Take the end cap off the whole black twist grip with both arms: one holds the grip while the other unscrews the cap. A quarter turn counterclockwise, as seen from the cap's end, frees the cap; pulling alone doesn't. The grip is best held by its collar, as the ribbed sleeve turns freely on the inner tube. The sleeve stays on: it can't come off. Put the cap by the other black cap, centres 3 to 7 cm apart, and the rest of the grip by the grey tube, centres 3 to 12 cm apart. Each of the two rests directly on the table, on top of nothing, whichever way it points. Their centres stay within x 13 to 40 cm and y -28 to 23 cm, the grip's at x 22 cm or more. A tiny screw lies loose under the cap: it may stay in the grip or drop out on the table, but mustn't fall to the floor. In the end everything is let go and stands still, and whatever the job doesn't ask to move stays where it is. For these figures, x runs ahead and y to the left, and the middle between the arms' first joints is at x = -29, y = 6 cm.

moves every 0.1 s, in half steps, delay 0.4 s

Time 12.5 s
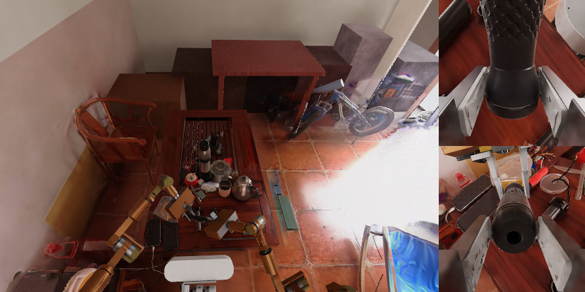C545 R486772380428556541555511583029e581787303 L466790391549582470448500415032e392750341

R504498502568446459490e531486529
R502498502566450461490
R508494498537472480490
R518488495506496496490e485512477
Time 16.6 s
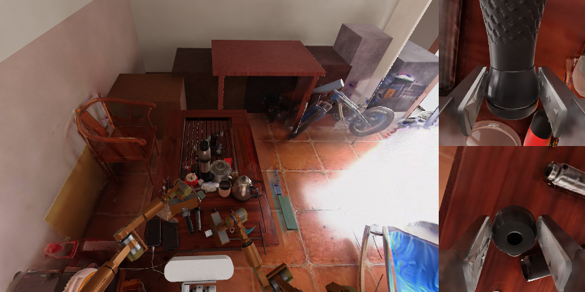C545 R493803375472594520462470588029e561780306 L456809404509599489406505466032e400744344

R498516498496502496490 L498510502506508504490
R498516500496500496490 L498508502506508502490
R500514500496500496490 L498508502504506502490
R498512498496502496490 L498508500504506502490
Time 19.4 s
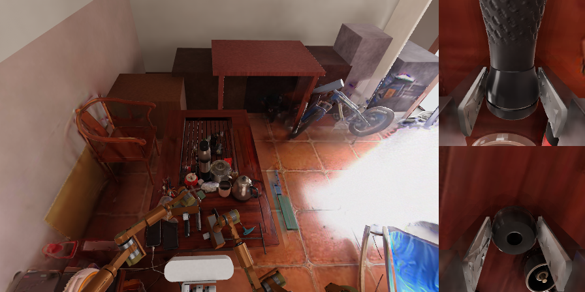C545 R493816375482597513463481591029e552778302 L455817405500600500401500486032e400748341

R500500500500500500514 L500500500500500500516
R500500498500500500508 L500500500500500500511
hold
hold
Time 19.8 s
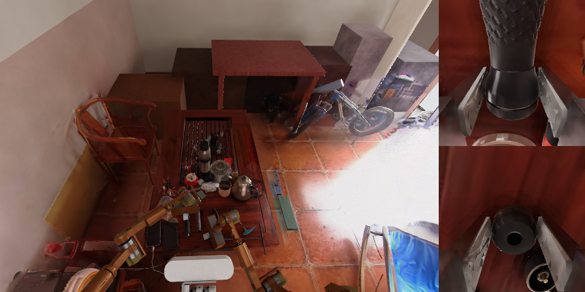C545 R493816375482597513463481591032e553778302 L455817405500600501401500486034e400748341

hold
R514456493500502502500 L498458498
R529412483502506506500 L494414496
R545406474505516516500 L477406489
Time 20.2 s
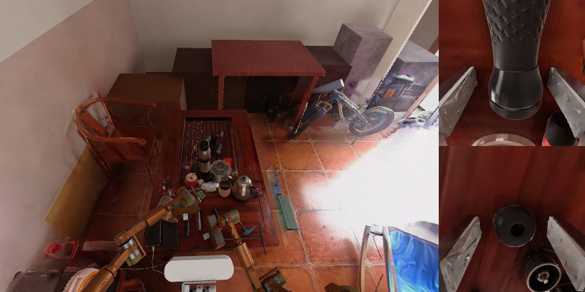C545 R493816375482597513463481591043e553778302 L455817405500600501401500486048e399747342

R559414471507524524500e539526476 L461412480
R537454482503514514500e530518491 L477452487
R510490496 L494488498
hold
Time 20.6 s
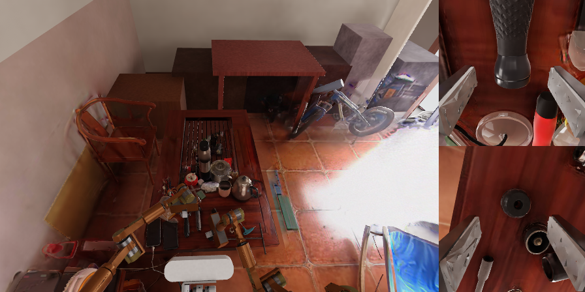C545 R497804373478596515468478592043e553778302 L454806404500600501401500486048e397746343

hold
hold
hold
hold
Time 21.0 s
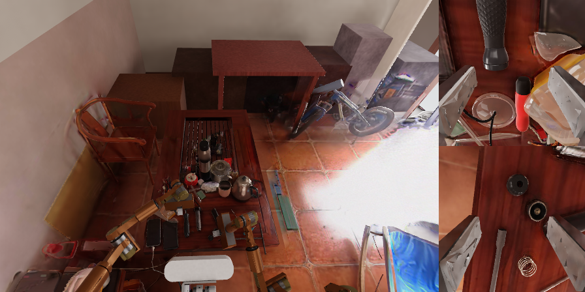C545 R504796370472594519478475594043e557781300 L450797402500600501401500486048e391744344

hold
hold
hold
hold
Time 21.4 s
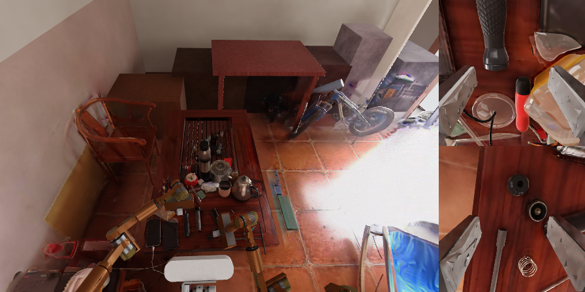C545 R504796370472594519478475594043e557781300 L450797402500600501401500486048e391744344

hold
hold
hold
hold
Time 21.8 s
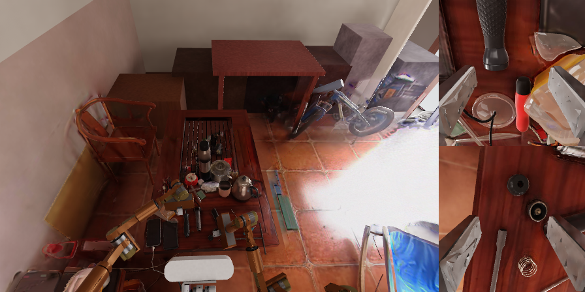C545 R504796370472594519478475594043e557781299 L450797402500600501401500486048e391744344

hold
hold
hold
hold
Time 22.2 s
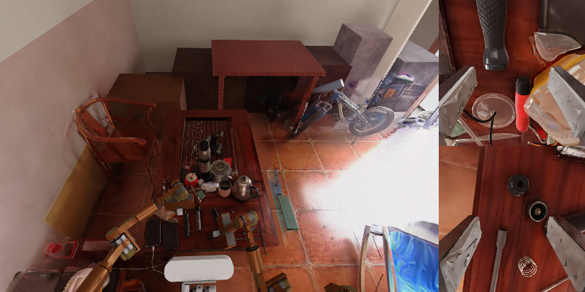C545 R504796370472594519478475594043e557781299 L450797402500600501401500486048e391744344

done
